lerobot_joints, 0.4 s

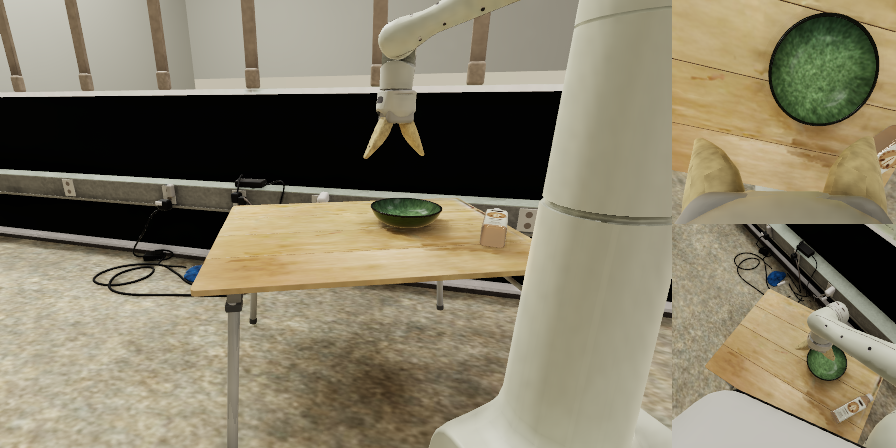R joints 13 29 40 92 -18 64 54, 522 70 196, -2 1 -100, 8 -100 -1, 150. Camera -353 469 332, 91 -26 -31, -27 -96 0
{"j1.pos": 13.1, "j2.pos": 29.0, "j3.pos": 39.9, "j4.pos": 91.8, "j5.pos": -17.7, "j6.pos": 64.5, "j7.pos": 54.4, "grip.pos": 100}

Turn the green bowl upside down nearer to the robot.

{"j1.pos": 18.7, "j2.pos": 32.4, "j3.pos": 34.2, "j4.pos": 91.1, "j5.pos": -17.4, "j6.pos": 65.2, "j7.pos": 56.2, "grip.pos": 100}
